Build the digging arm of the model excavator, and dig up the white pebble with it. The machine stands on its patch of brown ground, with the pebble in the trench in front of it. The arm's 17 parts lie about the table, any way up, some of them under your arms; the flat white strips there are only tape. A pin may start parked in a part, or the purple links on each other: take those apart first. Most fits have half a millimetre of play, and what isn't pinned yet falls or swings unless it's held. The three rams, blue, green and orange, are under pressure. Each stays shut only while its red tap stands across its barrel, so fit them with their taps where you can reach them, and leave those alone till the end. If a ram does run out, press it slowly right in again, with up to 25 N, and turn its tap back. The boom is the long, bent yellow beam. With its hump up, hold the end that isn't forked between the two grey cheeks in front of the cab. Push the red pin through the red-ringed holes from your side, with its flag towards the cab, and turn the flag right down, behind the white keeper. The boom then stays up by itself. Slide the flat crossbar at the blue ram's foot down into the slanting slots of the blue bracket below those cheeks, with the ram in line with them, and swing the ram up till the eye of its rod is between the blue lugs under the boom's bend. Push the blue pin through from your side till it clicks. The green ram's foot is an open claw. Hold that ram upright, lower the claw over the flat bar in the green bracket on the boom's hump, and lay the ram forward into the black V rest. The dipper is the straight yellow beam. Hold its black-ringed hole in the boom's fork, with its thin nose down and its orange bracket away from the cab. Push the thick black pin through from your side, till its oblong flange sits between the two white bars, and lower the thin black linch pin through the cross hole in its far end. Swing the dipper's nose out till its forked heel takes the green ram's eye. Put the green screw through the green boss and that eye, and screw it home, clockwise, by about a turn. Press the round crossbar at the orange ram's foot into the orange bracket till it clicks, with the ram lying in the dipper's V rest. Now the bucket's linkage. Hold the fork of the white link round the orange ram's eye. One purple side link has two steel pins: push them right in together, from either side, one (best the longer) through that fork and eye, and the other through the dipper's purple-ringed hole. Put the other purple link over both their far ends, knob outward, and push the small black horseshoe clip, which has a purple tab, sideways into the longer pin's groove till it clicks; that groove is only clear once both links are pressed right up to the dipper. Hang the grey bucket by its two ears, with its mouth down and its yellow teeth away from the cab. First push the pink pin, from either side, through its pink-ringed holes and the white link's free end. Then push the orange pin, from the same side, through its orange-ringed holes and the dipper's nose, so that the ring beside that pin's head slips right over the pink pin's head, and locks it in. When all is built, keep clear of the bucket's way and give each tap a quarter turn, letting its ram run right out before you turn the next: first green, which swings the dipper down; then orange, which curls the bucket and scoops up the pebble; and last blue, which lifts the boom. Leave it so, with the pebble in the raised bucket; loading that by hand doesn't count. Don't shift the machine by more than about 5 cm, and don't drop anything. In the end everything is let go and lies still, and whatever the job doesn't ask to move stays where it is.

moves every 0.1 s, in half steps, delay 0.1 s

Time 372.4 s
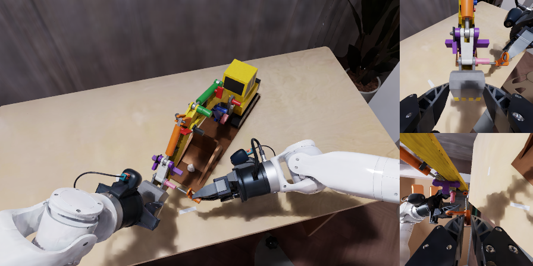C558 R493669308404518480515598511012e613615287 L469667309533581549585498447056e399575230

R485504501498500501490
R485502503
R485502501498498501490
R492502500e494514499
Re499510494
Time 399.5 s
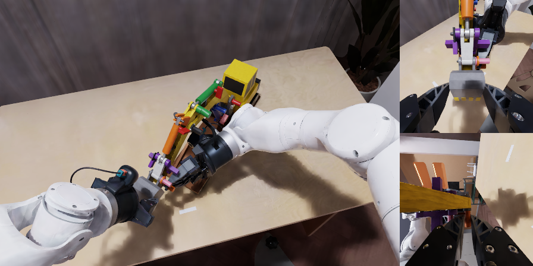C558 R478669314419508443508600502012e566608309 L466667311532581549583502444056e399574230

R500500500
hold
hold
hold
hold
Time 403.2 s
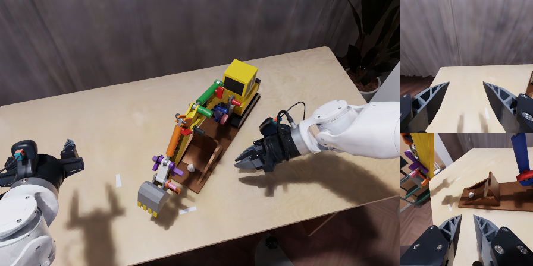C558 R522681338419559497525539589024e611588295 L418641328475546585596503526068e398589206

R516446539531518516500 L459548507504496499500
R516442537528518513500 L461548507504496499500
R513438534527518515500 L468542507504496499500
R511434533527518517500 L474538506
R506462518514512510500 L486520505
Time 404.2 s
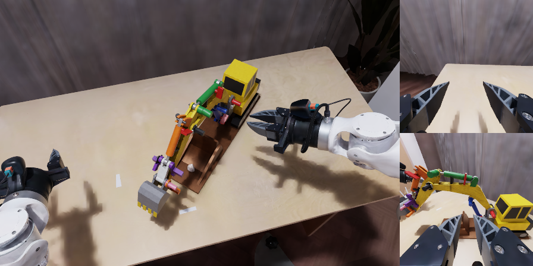C558 R527655354414530542547510588024e626589279 L406655329471543585595501532068e397587211

R494466507507510516500 L505496503
R485476505502508517500e500514502 L505496503
R475468509502510525500e493516511 L505496503
R477478501499506520500 L505496503
R477490501496504516500 L503498503
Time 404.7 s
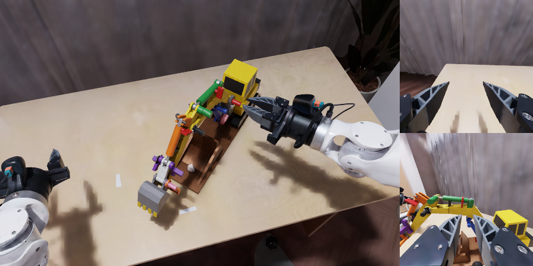C558 R523644357415510552553515583024e626591279 L406655329471543586595500532068e397587211

R475492502496504518500
R475496500496502516500
R485500501498500508500
R489500504
R488500505498500501500
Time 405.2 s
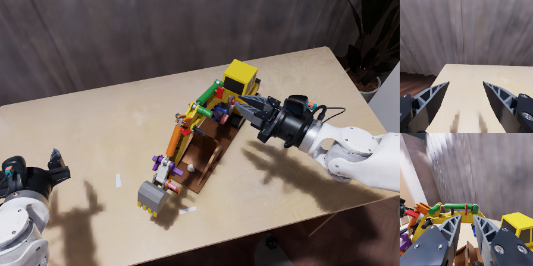C558 R518642358416501554553523582024e623593283 L406655329472543586595500531068e397587212

R486500507497500503500
R486502507
R486502505500500502500
R491502504
R498502501
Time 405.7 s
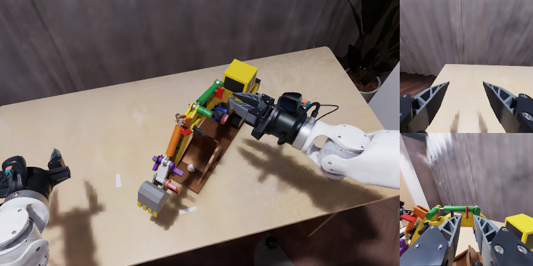C558 R515642359416500554552524582024e621593286 L406655330472543586595500531068e397587212

R500502502
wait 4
R490500508
R482500514500498502500
R486500509
R488502507
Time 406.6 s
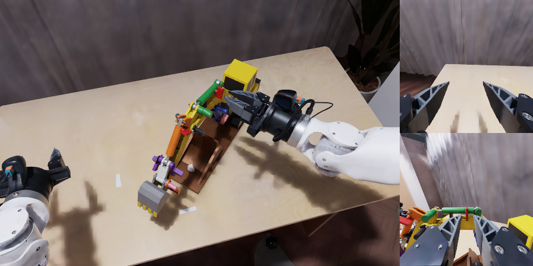C558 R513642361415499553551525582024e619594288 L406655330472543586595500531068e397587212

R486502507
R488500507
R490500508
R488500507
R488500507
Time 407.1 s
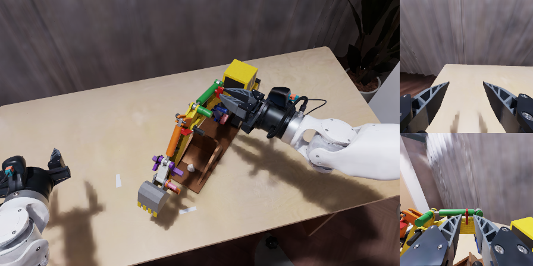C558 R509642363415499553551525582024e616594291 L406655330472543586595500531068e397587212

R490502506
R495502503
hold
R502500500498498500476
R502500500498498500476
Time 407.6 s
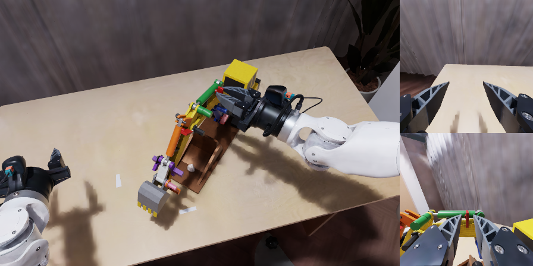C558 R508642364415499553551525582017e615595292 L406655330472543586595500531068e397587212

R502500500500500500490
hold
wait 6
R502500500538500476497
R502500500577502452497
R500500502587502446497
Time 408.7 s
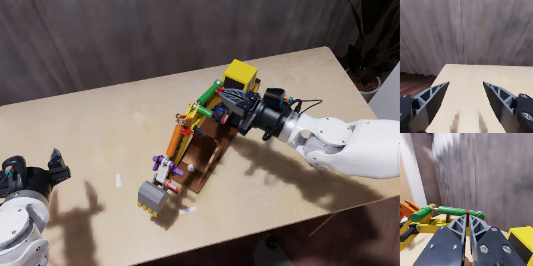C558 R508642364415499553553492585004e614594292 L406655330472543586595500531068e397587212

R498500500587500446497
R498500500589500443497
R498500500589500443497e500510498
R498500500587500446497e500512498
R498500500586500448497
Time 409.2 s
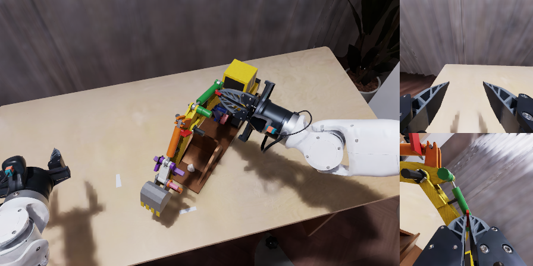C558 R508642364415500553530417548004e613592294 L406655330472543586595500531068e397587212

R498502500548500470497
R498502500508500494497
R498502500500500500523
R498502500500500500523
R498504500500500498515
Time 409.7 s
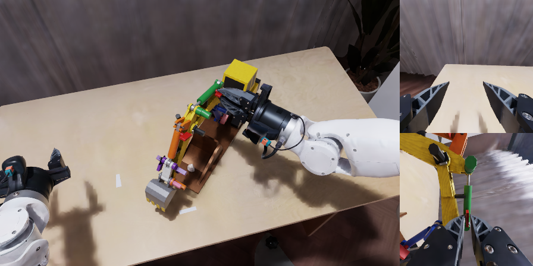C558 R508641364415499553515403521017e612593294 L406655330472543586595500531068e397587212

R499504498
R497504497
R497504497
R498504500
R508504492
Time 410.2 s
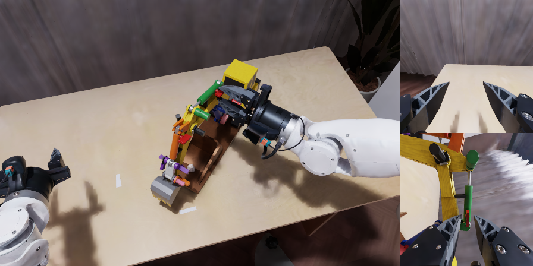C558 R508642364415499553514403521025e613592294 L406655330472543586595500531068e397587212

R518504486
R526502484
R526500484
R522500485
R513500489
